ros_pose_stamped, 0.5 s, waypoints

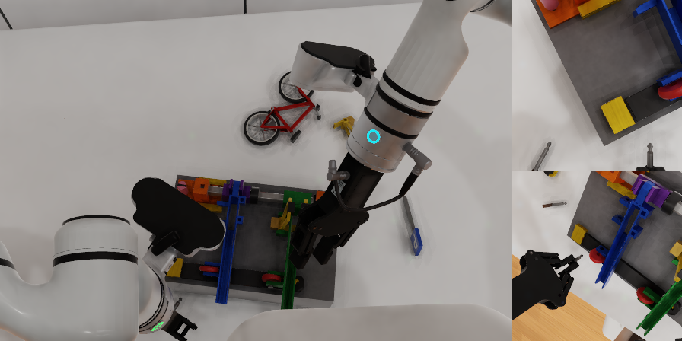R 265 -48 142, -45 42 -79, 23 -80 -56, 30. L 229 129 47, 9 -1 -100, -62 -78 -5, 7. Camera 87 33 753, 42 -4 -91, -10 -100 0
right_pose: {position: {x: 0.2654, y: -0.0479, z: 0.1416}, orientation: {x: -0.928, y: -0.181, z: 0.193, w: 0.262}}
right_gripper: {position: 0.0303}
left_pose: {position: {x: 0.2292, y: 0.1293, z: 0.0466}, orientation: {x: -0.942, y: 0.331, z: -0.047, w: 0.010}}
left_gripper: {position: 0.0071}

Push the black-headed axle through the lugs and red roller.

right_pose: {position: {x: 0.2654, y: -0.0480, z: 0.1416}, orientation: {x: -0.928, y: -0.181, z: 0.194, w: 0.262}}
right_gripper: {position: 0.0294}
left_pose: {position: {x: 0.2277, y: 0.0972, z: 0.0572}, orientation: {x: -0.982, y: 0.170, z: -0.082, w: 0.000}}
left_gripper: {position: 0.0000}
